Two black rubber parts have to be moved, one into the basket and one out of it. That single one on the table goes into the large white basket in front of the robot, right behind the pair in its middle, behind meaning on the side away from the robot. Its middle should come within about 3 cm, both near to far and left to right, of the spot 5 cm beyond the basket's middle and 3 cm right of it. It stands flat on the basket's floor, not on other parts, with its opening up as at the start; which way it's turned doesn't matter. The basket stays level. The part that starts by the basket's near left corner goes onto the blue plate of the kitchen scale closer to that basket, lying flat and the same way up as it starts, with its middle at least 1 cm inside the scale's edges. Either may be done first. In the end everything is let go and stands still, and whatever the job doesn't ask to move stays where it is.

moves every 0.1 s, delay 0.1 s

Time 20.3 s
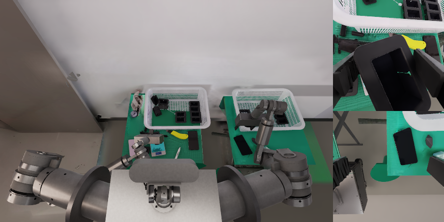C562 R639802376500600499600500501096e648784323 L496818368531581550595471488059e413790286

hold
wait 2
L501509502e498501500
L504531505e492502501
L503555507e486504501
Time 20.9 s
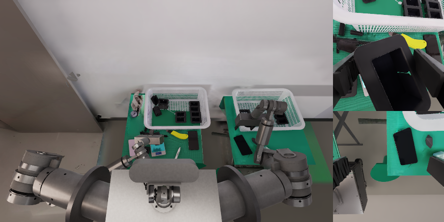C562 R639802376500600499600500501096e648784323 L497824370532580551595471488059e411791286

L499568505e483504501
L494566502e484504501
L493545500e489502501
L496517499e496501501
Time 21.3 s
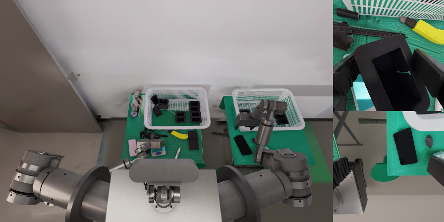C562 R639802376500600499600500501096e648784323 L496849371531581550595471488059e406792286

L499502500
hold
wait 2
L500502500
L500503499
